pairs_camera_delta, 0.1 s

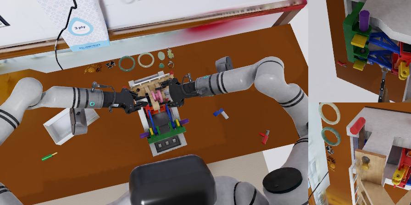R 27 -23 765, -76 14 64, 30 94 15, 44. L -38 -3 763, 87 4 50, -30 -75 59, 17. Camera 975, 0 -25 -97

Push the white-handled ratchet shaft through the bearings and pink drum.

R: position x=+0 y=+0 z=+0 rotation rx=+0.1 ry=+0.0 rz=+0.0 grip=+15 | L: position x=+3 y=-1 z=+0 rotation rx=+0.2 ry=+0.2 rz=-0.1 grip=-17
